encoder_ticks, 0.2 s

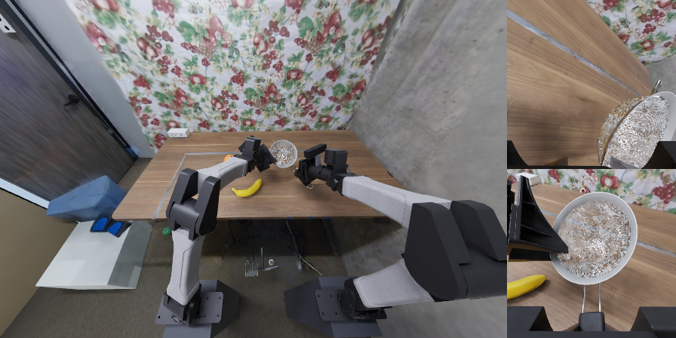R joints 2 94 58 5 -24 -13, 445 -171 128, 76 45 -47, 50 -87 -2, 27. L joints -24 125 97 -4 10 -52, 521 -54 125, 69 -51 -52, 5 -68 73, 50. Camera 5 41 634, 69 0 -73, -2 -100 -2
2072,3114,2703,2106,1770,1899,27,1771,3467,3147,2008,2166,1454,50

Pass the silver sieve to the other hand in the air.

2072,3114,2703,2106,1770,1899,0,1768,3470,3156,2004,2156,1449,50
